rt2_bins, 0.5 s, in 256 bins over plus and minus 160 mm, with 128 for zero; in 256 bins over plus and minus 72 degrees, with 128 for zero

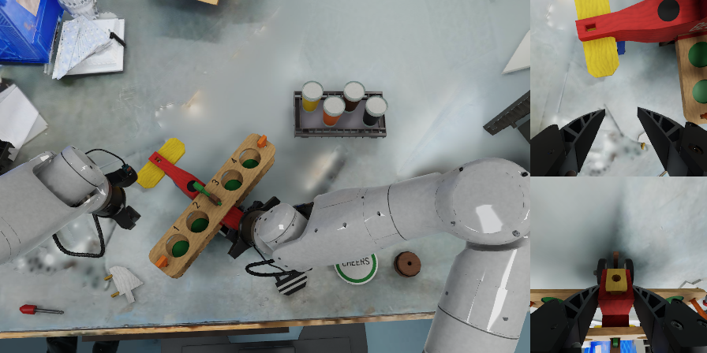R 357 55 100, 33 39 -86, -76 65 0, 40. L 394 297 116, 12 -6 -99, -75 -66 -5, 60. Camera 120 6 1026, 34 -2 -94, -5 -100 0

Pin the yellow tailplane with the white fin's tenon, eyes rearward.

0 128 128 128 128 128 128 255 105 138 123 131 132 122 80
